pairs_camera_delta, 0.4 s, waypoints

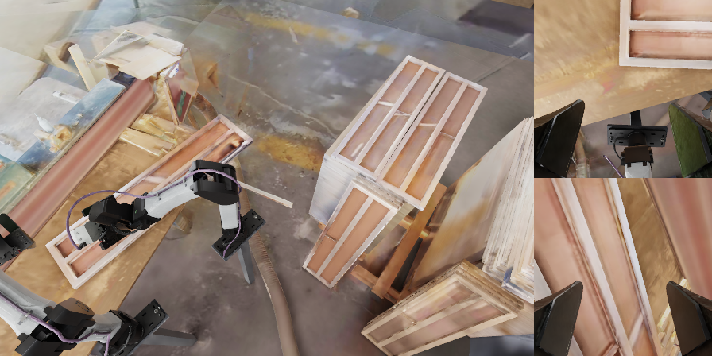R -533 132 972, -84 14 53, -31 -91 -27, 87. L -653 202 752, -36 14 92, 69 -63 37, 87. Camera 1060, 0 -50 -86

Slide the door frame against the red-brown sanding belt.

R: position x=+37 y=-53 z=+25 rotation rx=-6.5 ry=+6.3 rz=+9.3 | L: position x=-4 y=-19 z=+24 rotation rx=-1.2 ry=+4.0 rz=+5.9 grip=-5
